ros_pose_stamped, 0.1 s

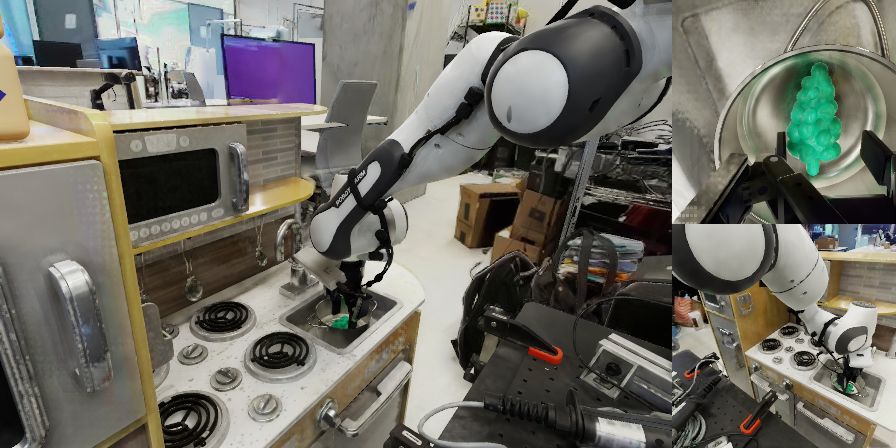R 696 -194 39, 3 -1 -100, 98 -20 3, 55. Camera 231 398 559, 60 -71 -36, -75 -66 5
pose: {position: {x: 0.6959, y: -0.1936, z: 0.0388}, orientation: {x: 0.776, y: 0.631, z: 0.008, w: 0.015}}
gripper: {position: 0.0550}

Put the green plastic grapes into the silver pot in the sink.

pose: {position: {x: 0.6809, y: -0.1896, z: 0.1051}, orientation: {x: 0.775, y: 0.632, z: 0.006, w: 0.005}}
gripper: {position: 0.0551}
